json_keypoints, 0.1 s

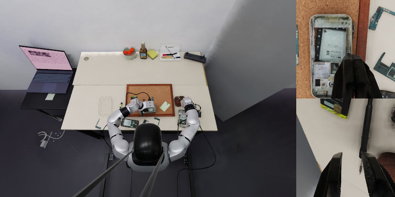R 357 -329 53, 24 -51 -82, -1 85 -53, 25. L 306 13 63, 3 -46 -89, -100 -9 2, 0. Camera -46 -2 1002, 44 1 -90, 1 -100 -1
{"right": {"points": [328.3, -266.8, 152.0, 357.4, -347.7, 65.3, 357.0, -309.3, 41.2]}, "left": {"points": [303.2, 67.7, 169.4, 296.3, 12.0, 62.9, 316.3, 13.8, 62.5]}}

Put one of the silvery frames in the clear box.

{"right": {"points": [328.4, -266.6, 151.9, 357.5, -348.0, 65.6, 357.1, -308.5, 40.8]}, "left": {"points": [304.8, 67.6, 171.1, 297.3, 11.0, 65.0, 317.2, 12.7, 64.6]}}
